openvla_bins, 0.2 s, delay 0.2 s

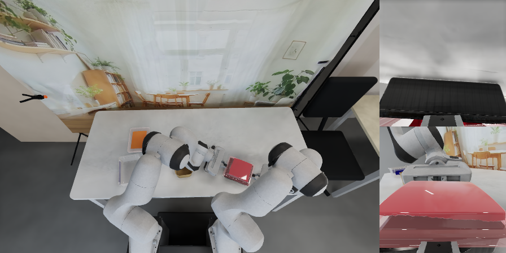R 405 315 1248, -87 -13 48, 43 -69 58, 0. L 231 256 1291, 87 49 3, 39 -72 57, 0. Camera 1255, -1 -57 -82

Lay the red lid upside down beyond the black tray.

128 124 122 127 127 129 0 128 124 123 126 127 127 0
